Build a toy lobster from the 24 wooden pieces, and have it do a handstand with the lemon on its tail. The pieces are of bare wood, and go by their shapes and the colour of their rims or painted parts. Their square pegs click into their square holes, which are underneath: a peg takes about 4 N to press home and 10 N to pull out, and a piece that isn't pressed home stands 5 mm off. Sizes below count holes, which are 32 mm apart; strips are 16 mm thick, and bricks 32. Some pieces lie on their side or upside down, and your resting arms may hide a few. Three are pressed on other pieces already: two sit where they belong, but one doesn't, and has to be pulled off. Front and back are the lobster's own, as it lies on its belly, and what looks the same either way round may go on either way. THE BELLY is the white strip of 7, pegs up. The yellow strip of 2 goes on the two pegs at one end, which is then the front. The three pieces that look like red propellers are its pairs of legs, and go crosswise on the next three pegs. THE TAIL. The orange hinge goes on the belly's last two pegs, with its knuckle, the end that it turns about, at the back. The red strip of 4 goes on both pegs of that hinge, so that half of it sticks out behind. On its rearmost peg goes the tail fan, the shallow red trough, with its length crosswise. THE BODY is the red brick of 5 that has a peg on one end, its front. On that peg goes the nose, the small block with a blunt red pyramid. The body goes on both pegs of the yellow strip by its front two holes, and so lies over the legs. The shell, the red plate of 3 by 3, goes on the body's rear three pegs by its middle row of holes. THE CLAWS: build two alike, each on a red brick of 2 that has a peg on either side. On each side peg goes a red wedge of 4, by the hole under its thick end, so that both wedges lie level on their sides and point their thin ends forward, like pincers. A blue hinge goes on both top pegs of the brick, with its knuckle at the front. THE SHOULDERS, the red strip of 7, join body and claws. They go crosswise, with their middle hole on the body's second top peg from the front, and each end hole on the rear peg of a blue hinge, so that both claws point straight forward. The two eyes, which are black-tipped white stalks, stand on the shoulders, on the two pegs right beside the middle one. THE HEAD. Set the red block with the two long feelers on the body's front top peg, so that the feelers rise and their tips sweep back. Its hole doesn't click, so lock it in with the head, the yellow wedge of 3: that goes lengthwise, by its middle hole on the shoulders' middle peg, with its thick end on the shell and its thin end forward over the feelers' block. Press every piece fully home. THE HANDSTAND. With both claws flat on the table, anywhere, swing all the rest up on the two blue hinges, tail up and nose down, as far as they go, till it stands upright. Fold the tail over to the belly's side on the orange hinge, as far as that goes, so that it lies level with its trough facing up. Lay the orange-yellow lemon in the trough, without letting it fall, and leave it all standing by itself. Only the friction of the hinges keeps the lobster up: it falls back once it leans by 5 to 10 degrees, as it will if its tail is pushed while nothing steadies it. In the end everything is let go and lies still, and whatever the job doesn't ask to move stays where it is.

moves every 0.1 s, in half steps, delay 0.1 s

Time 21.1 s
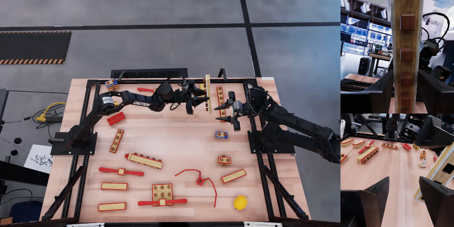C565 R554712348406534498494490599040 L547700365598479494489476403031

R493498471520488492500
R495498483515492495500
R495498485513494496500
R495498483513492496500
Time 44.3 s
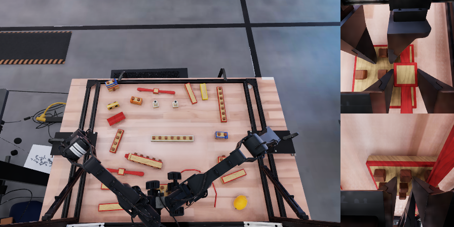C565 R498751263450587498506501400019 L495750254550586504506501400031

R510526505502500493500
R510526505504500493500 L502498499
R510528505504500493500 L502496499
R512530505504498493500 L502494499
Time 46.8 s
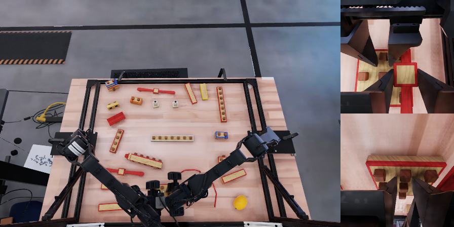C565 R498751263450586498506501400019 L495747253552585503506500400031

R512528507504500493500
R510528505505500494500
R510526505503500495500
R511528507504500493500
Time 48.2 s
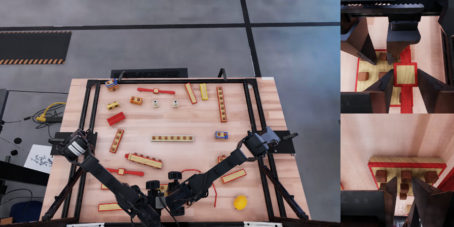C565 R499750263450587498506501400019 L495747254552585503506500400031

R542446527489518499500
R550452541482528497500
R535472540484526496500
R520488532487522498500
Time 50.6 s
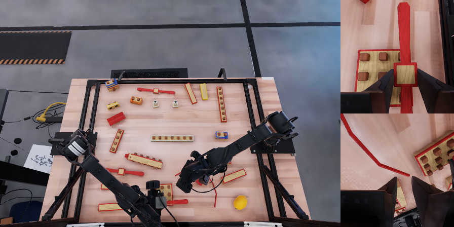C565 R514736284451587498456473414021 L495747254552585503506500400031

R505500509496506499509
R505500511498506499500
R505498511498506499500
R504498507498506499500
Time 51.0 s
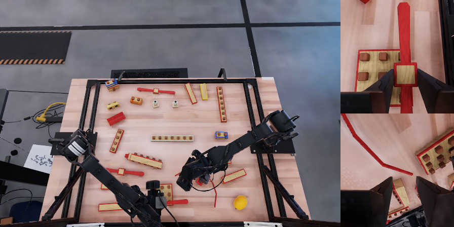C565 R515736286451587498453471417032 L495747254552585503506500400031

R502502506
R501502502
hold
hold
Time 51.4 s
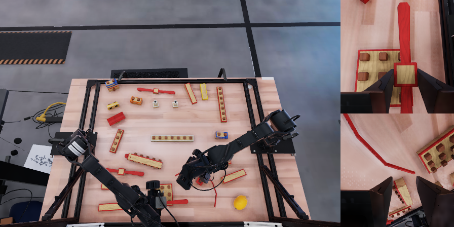C565 R515736287451587498451471418032 L495747254552585503506500400031

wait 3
R499500502498502501500
R493500511494508502500
R484504522489516499500
R473504535485526498500
R465504544480534498500
R461506556474542497500
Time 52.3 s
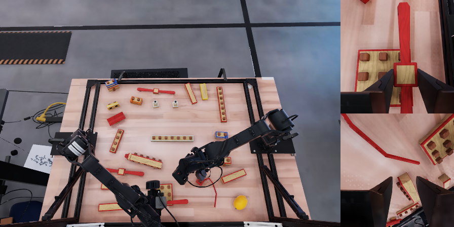C565 R511736292451587498440465428032 L495747254552585503506500400031

R455504566470548499500
R452506577468552497500
R450506589464556498500
R451506599462562499500
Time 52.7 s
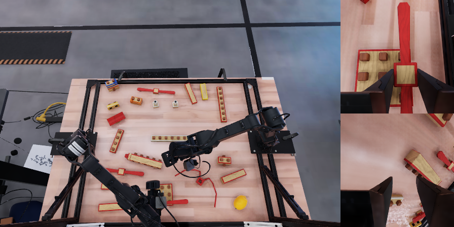C565 R502737306451587498420454461032 L495747254552585503506500400031

R453506608461566501500
R456506618459568502500
R463506624455568503500
R467506631455568503500
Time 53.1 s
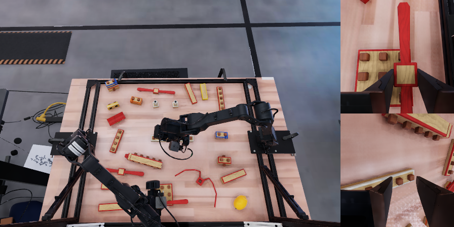C565 R493739328449586498415450515032 L495747254552585503506500400031

R476508635456570505500
R483508637456568507500
R492508638458566506500
R500506636458564506500
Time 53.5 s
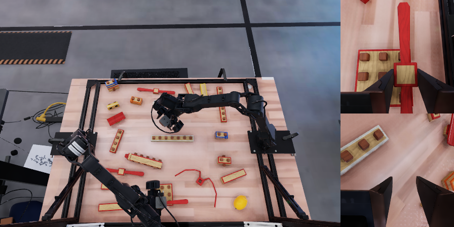C565 R489741355445583499437459566032 L495747254552585503506500400031

R507504632461560508500
R513506624461556510500
R517504616466552510500
R521504604467546510500
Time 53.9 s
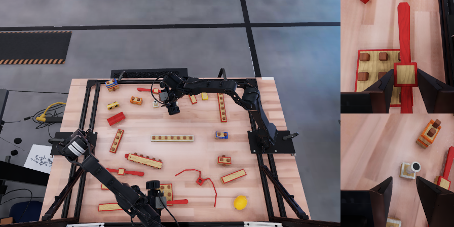C565 R490742381440580502474478594032 L495747254552585503506500400031

R522502592471542509500
R522504579477534507500
R519502563481526506500
R516504545485520505500
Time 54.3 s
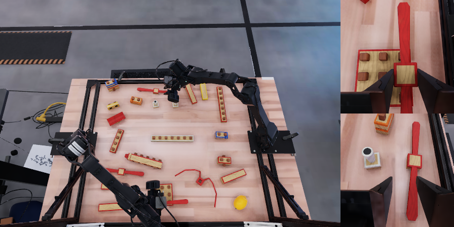C565 R495743398437578506502495600032 L495747254552585503506500400031

R509502524492512502500
R503500510
hold
hold
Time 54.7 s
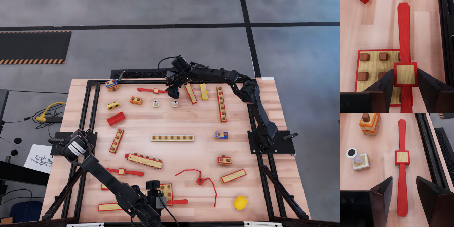C565 R496743403436577506510500600032 L495747254552585503506500400031

hold
hold
L501476510501494502490
L502448514501492502490
L507448536500480500490
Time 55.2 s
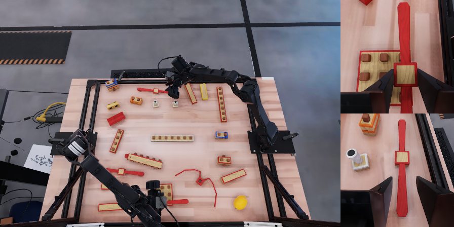C565 R496743403436577506510500600032 L496744254551586504507500400031

L507466552500470500490
L507482563500466500490
L506486561498468501490
L508488560499468502490
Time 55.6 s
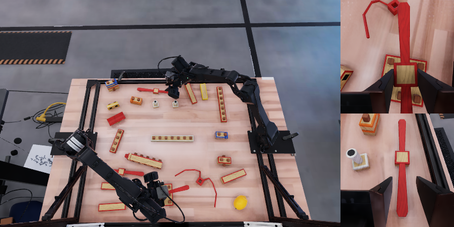C565 R496743403436577506510500600032 L497737264550586514527500404031

L505490559501466502490
L507488558500466500490
L508492560500468500490
L508492560498468501490
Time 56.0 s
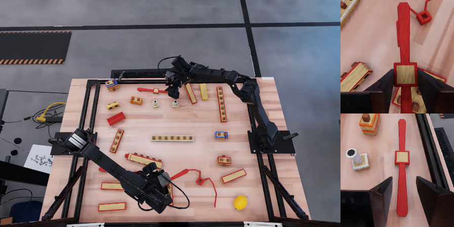C565 R496743403436577506510500600032 L499734276545586525548500412031

L506494561498466501490
L505494559498466501490
L508496560501466502490
L508500560501466502490
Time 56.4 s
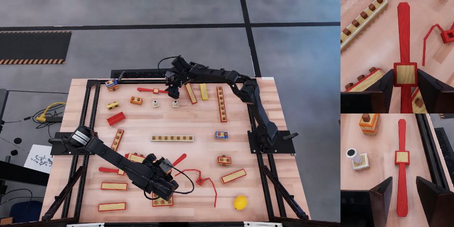C565 R496743403436577506510500600032 L500733289538586534567500425031

L506502561500466500490
L505504559500466500490
L506506561500468500490
L508508560498468501490
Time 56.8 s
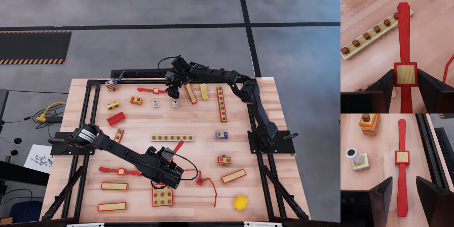C565 R496743403436577506510500600032 L502733301529586542582501443031

L508508560498466501490
L507510558501466502490
L505512557501468502490
L506510553500472500490
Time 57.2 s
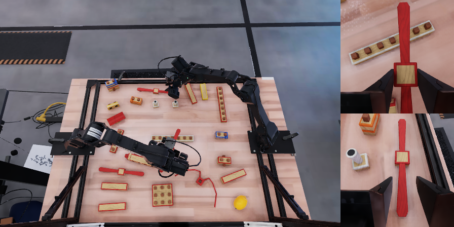C565 R496743403436577506510500600032 L503735313518586547593501463031

L506508546500474500490
L505508536498478501490
L503508530498482501490
L502506529500484500490
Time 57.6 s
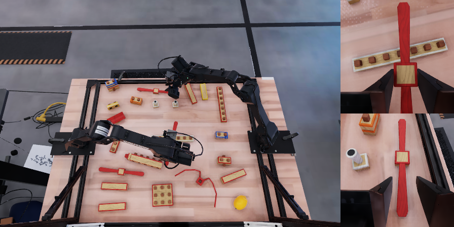C565 R496743403436577506510500600032 L504737321510586550598501479031

L504506526500486500490
L504506526500486500490
L503508524500486500490
L503510522500486500490
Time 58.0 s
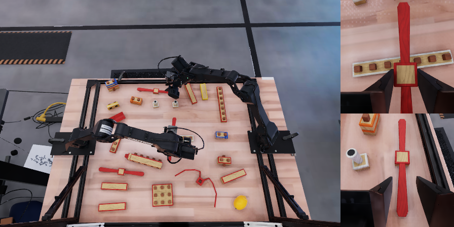C565 R496743403436577506510500600032 L505738327505586550599501489031

L503512522500486500490
L501516518498490501490
L500516513498492501490
L499516509
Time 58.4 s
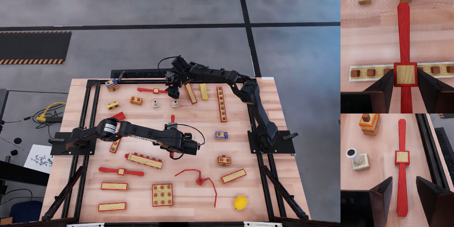C565 R496743403436577506510500600032 L505740331500586550600501497031

L501510504
L501508502
L501510502
L501512502500498500490
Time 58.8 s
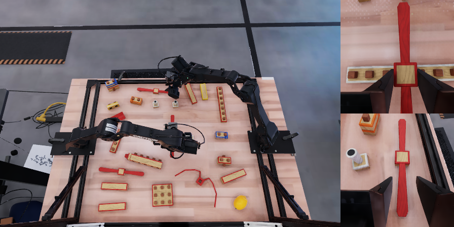C565 R496743403436577506510500600032 L505742331500587550600501499031

L500512500
L500510500
L498508501
L498506501
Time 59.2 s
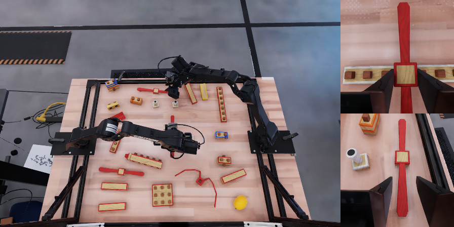C565 R496743403436577506510500600032 L505744332499587550600501499031

hold
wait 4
L500504500
L500508500
L499510498501498502490
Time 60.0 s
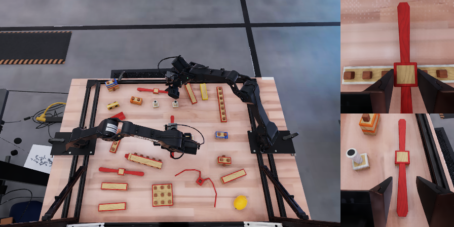C565 R496743403436577506510500600032 L505745332499586550600501499031

L499510498
L501506498
L502506499
L502506499
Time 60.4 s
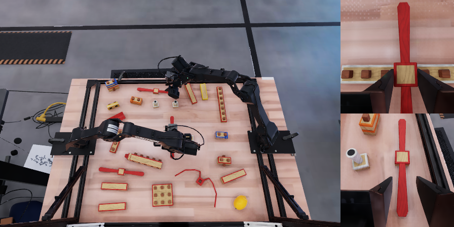C565 R496743403436577506510500600032 L505747331498586550600502501031

L502506499
L500506500
L499508498
L499510498
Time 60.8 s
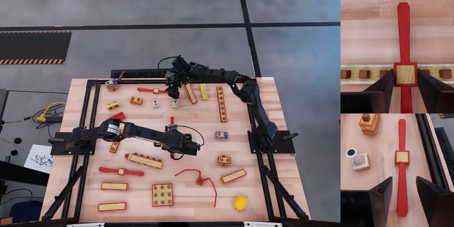C565 R496743403436577506510500600032 L505748331498586550600502501031

L498510501
L500510500
L500508500
L498510501
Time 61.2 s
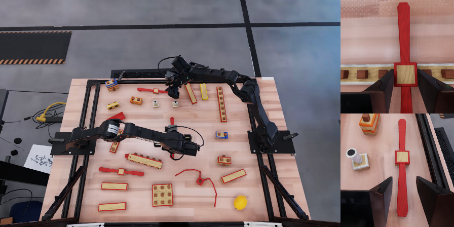C565 R496743403436577506510500600032 L505749331498586550600502500031

L498514499499500502490
L498510499
L498510499
L498512499
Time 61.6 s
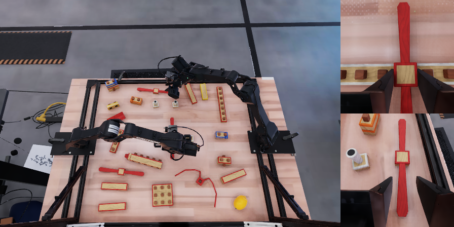C565 R496743403436577506510500600032 L505750331498586550600502501031

L495514497499500502490
L495512497
L500500500500500500490
hold
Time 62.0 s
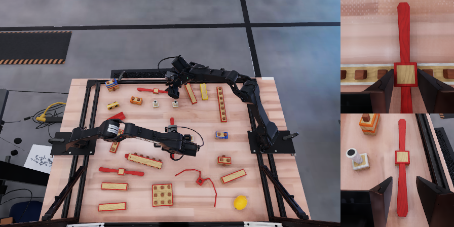C565 R496743403436577506510500600032 L505750331499586550600501500031

hold
L499504498
L499502498500500500514
L498498501500500500506
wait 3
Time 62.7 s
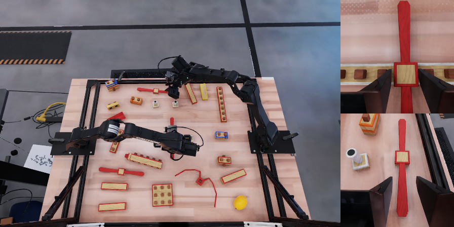C565 R496743403436577506510500600032 L505751331498587550600502501037

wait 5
L498478486500502500500
L493456471500504500500
L480454460498518501500
L466468458497528503500
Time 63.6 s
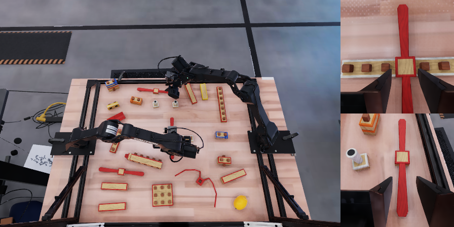C565 R496743403436577506510500600032 L504745328500587550600501497037

L457488463497536505500
L454494466497538503500
L451500469497538503495
L453500468497540503495
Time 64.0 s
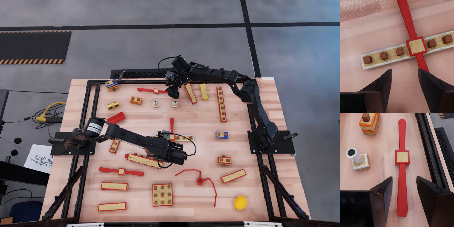C565 R496743403436577506510500600032 L495742320509588547596504473036

L453500468499540502500
L453498468499540502500
L452498466497540503500
L452500466497540503500
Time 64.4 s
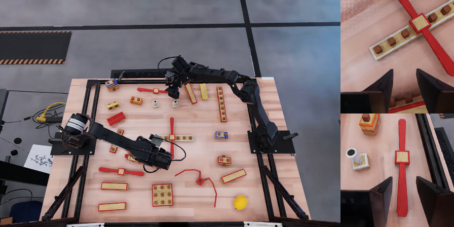C565 R496743403436577506510500600032 L486742314520589541585505448032

L453500468497538503500
L450500467497540503500
L450498467497540503500
L453500468497540505500
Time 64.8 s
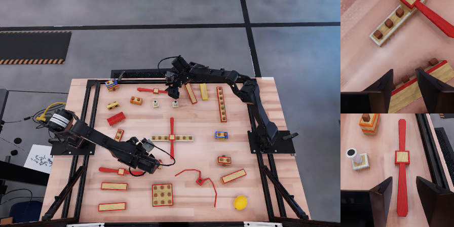C565 R496743403436577506510500600032 L476741308528591532568506427032

L453498468497538503500
L452498466497538503500
L450498467497540503500
L453500468497540503500
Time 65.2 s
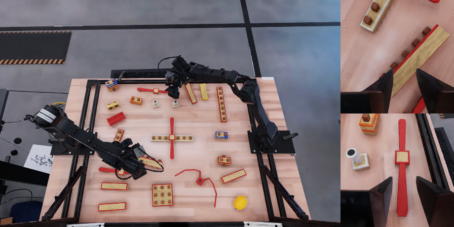C565 R496743403436577506510500600032 L466741302533592522545505411032

L458500471497534503500
L463498474497530503500
L468498478499524502500
L474500483498522501500
